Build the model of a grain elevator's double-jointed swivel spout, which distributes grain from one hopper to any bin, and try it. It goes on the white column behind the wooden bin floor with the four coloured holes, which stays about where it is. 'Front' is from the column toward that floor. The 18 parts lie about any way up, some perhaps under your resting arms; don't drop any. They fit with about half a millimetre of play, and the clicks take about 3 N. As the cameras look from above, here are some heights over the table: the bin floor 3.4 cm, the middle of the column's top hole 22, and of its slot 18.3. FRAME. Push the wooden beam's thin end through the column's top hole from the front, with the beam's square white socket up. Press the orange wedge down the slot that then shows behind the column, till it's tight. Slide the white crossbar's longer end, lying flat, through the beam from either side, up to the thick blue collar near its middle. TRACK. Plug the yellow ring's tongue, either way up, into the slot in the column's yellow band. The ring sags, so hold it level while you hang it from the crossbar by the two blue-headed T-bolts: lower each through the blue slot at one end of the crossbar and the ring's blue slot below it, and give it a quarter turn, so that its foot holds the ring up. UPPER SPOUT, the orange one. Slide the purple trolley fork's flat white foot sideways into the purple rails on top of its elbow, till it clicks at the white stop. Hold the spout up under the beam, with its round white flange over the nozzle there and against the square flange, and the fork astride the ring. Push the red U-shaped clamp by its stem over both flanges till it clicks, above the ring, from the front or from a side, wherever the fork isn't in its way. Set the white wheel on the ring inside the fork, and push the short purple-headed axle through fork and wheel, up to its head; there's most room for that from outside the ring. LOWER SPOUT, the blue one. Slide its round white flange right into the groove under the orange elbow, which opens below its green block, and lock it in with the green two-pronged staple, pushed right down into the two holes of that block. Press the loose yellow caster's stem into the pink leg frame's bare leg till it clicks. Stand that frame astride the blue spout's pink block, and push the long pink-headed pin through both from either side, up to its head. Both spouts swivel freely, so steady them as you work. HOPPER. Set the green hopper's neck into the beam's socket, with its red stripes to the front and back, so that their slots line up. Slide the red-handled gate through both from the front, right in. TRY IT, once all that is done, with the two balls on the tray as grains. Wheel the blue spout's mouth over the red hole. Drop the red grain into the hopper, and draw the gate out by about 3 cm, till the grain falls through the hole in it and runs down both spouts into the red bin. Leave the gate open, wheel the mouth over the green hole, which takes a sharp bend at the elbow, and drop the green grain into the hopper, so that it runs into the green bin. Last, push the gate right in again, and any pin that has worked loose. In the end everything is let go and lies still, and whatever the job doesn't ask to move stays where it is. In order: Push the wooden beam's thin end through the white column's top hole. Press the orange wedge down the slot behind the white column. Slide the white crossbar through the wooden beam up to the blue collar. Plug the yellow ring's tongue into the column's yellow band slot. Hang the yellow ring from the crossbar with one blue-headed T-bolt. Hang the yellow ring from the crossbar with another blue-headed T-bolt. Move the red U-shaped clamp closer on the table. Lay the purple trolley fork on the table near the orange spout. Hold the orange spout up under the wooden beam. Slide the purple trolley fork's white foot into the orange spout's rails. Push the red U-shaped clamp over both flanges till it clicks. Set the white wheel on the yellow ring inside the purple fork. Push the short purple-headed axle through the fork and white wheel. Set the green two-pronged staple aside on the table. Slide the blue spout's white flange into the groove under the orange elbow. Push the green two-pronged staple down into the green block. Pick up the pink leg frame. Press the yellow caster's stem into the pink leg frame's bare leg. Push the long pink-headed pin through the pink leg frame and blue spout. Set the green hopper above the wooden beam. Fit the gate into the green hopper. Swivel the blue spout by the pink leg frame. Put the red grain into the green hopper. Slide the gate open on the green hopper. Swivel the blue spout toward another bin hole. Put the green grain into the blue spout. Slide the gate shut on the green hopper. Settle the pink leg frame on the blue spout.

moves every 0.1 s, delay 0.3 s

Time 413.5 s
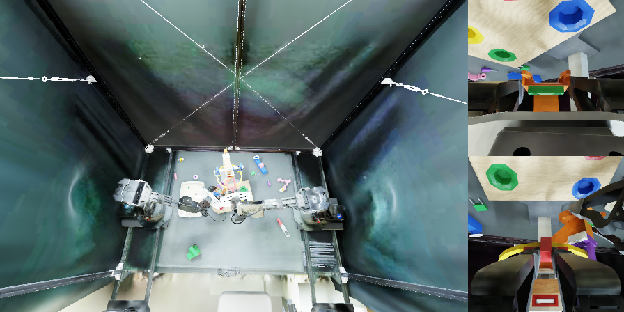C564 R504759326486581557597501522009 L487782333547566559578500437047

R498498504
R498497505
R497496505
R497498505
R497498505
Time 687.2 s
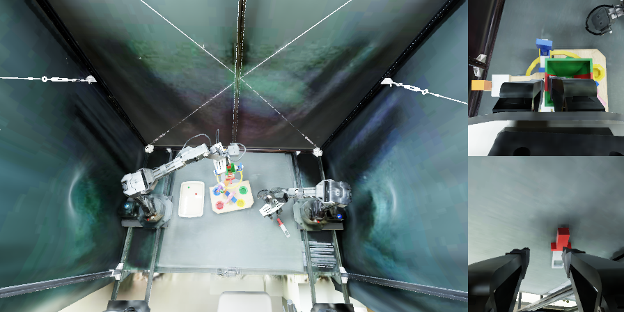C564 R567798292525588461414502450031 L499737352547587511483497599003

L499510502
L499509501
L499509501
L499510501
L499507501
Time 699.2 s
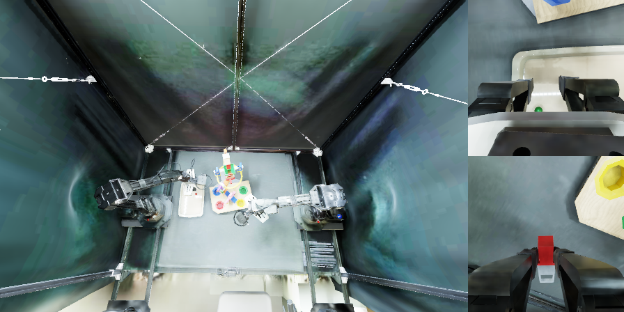C564 R542777304519597515560500420013 L448796338528596500505499600029

R474475503505480503490
R473474503505480503490
R473474503506480503490
R473474504506480502490
R473474504506480502490
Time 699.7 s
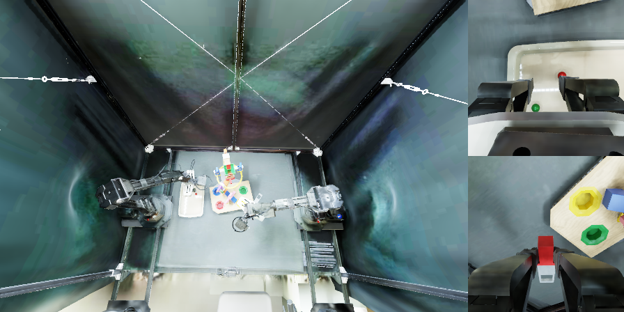C564 R532770306512596526583504445013 L447797337525597499504500600029

R473473504507480502490
R473473504507481502490
R473473505507481501490
R473473506508481501490
R474473507508481501490
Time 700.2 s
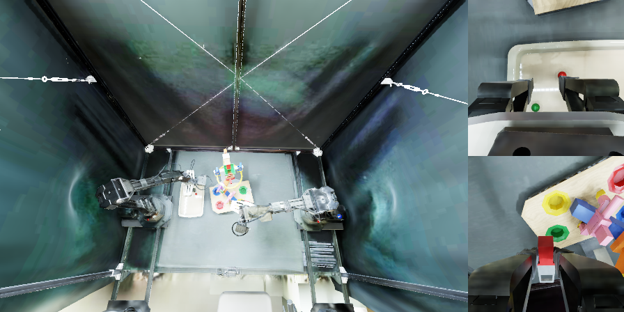C564 R522763308504593537597506476013 L447797337525597499504500600029

R475472506508482501490
R482477504506489502490
R485480507505492502490
R486481509504493502490
R487482510503493502490
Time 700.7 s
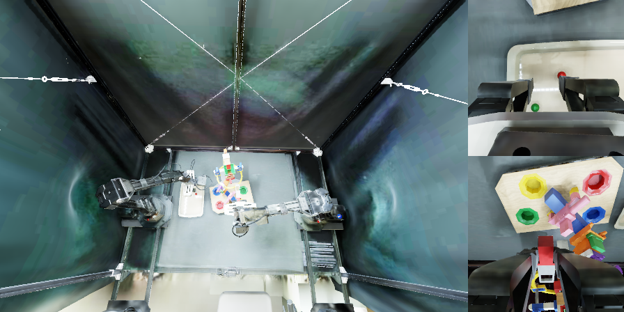C564 R512757310495588547600502506013 L447797337525597499504500600029

R490483508502496503490
R493485511501499504490
R494486512501501504490
R495486513501501504490
R496487512500501504490
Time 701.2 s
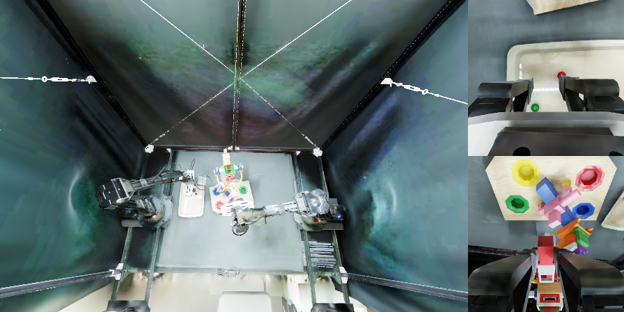C564 R508754312492586550598499518013 L447797337525597499504500600029

R495487512500501504490
R496487511500501504490
R496486509500501504490
R496487507500501504490
R497487506500501504490
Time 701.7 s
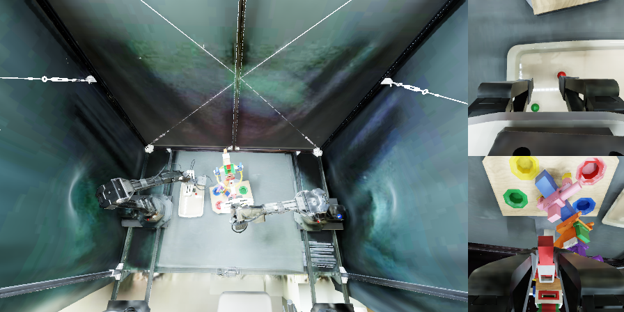C564 R507754315492586550598499518013 L447797337525597499504500600029

R497488505500501504490
R497487505500501504490
R498488505500501504490
R498489504500501503490
R499491502
R500492501
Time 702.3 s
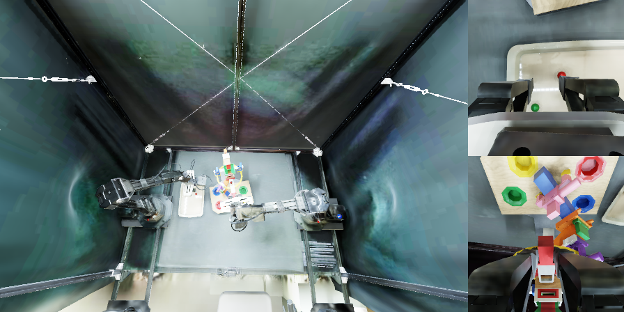C564 R506753316491586550598499518013 L447797337525597499504500600029

R500495500
R500496501
R500497501
hold
hold
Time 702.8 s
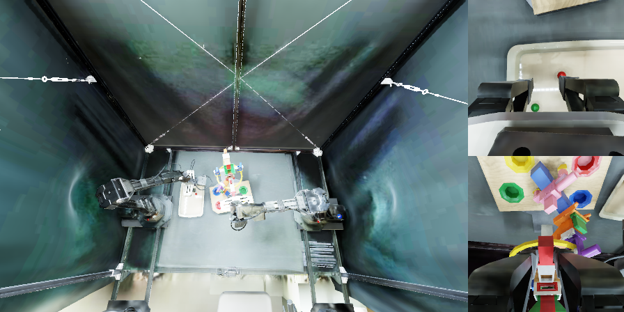C564 R506751317489586550598502518013 L447797337525597499504500600029

hold
hold
R501499500500499499490
R501499500500497498490
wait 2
R500500502
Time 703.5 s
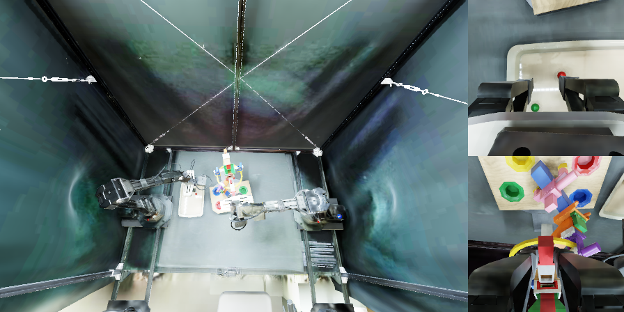C564 R506751317489586550598501519013 L447797337525597499504500600029

R500501503
R499500504
R499500504
R499500503
R499501504
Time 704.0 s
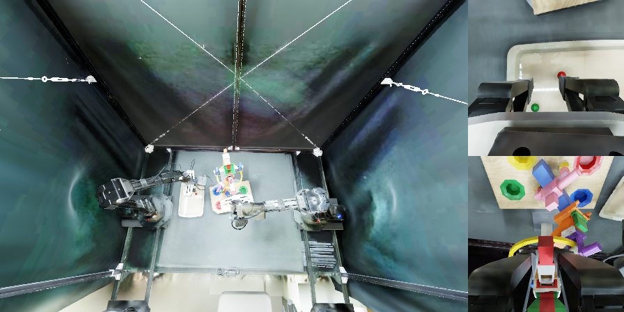C564 R506750318490586550598500520013 L447797337525597499504500600029

R499501504
R499501504
R499500503
R499501503
R499501505
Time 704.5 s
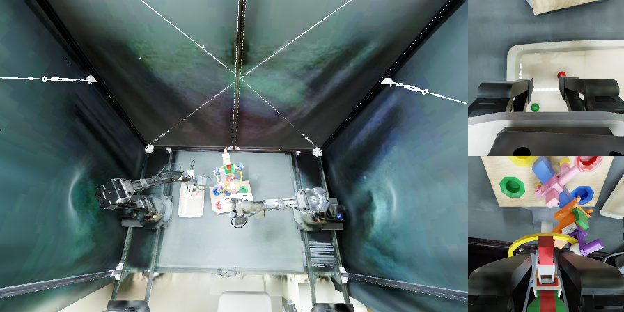C564 R506750319490586550598500520013 L447797337525597499504500600029

R499501505
R499501505
R499502506
R499502505
R500502504
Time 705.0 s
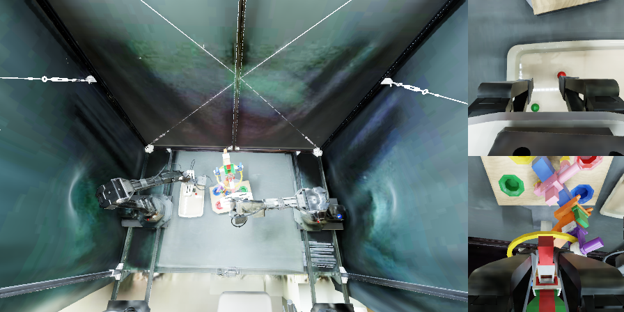C564 R505750321489586550598501520013 L447797337525597499504500600029

R500502502
R500502502
R500502502
R500502502
R500502501
R500502501
R499502501
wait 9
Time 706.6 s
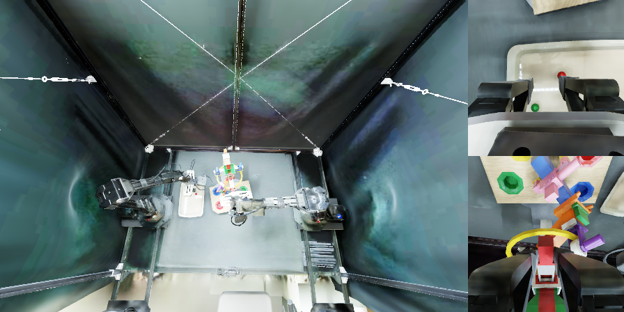C564 R505750322489586550598501520013 L447797337525597499504500600029

R500500502
R499499505
R500499504
R499499505
R499500506
R499500506
R499500506
R499499507
R499500506
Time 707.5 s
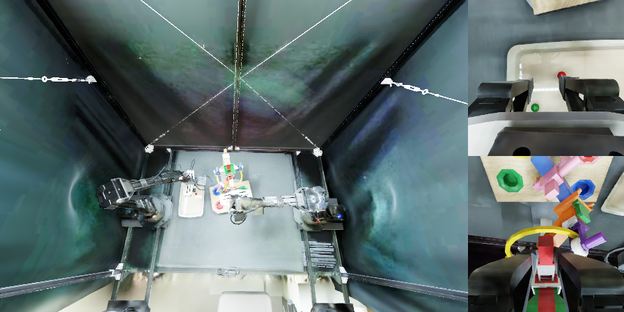C564 R505750324489586550598501520013 L447797337525597499504500600029

R499499507
R499500506
R499499506
R499500507
R498500507
